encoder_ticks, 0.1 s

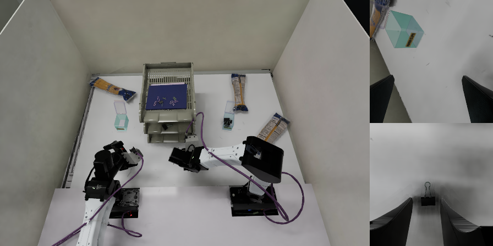R joints 70 98 50 -29 28 61, 155 -36 22, 52 4 -85, 8 -100 1, 34. L joints -6 0 5 -32 8 62, 208 294 89, 86 -22 -46, -51 -42 -75, 85. Camera -169 -6 968, 50 0 -86, -2 -100 -1
2844,3164,2622,1716,2372,2747,34,1985,2053,2108,1688,2141,2759,85

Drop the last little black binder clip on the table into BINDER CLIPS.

2845,3170,2617,1719,2374,2753,34,1985,2053,2108,1688,2141,2759,85
